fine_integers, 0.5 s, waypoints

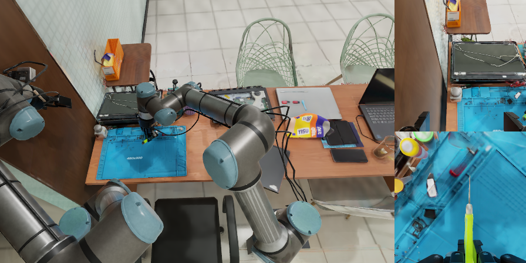R 422 204 95, -14 15 -98, -77 -64 1, 13. L 376 463 419, 47 -2 -88, 0 -100 2, 87. Camera -165 -41 1070, 53 0 -85, -3 -100 -2
42152,20390,9472,-27595,12988,2879,1350,37604,46274,41938,30266,12,7535,8694

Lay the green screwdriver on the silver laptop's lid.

49291,-3666,10412,-25872,15780,2649,10,37605,46274,41940,30266,13,7536,8760
